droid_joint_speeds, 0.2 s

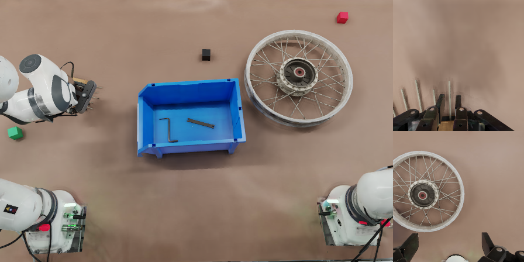R joints -3 -1 -2 -86 -1 80 0, 520 -564 484, -11 -3 -99, -5 -100 3, 86. L joints -19 10 4 -155 -29 171 126, 407 466 20, 6 -3 -100, -93 36 -7, 16. Camera -81 4 1065, 33 1 -94, -1 -100 -1

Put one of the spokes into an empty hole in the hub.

[0.00, 0.00, 0.00, 0.00, 0.00, 0.00, 0.00, 0.00, 0.03, 0.04, -0.05, 0.01, -0.05, 0.03, 0.04, 0.82]
